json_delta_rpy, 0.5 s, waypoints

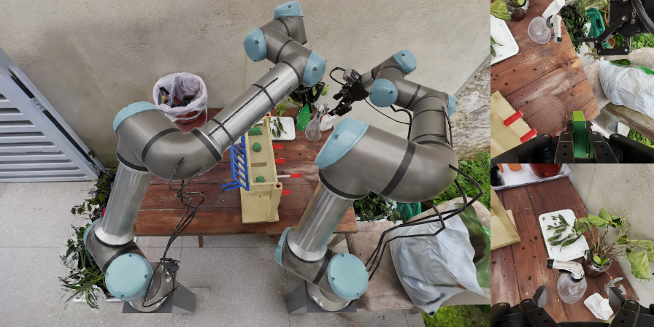R 631 -369 218, 23 44 -87, 93 -35 6, 80. L 509 -234 337, -36 -32 -88, -38 -81 45, 15. Camera -134 -17 1036, 52 0 -85, 0 -100 0

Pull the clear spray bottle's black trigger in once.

{"right": {"position": {"x": 0.5, "y": -0.1, "z": 0.7}, "grip": 0.91}, "left": {"position": {"x": 15.7, "y": -46.8, "z": -136.8}, "rotation": {"roll": 0.9, "pitch": -9.2, "yaw": 6.4}, "grip": 0.17}}
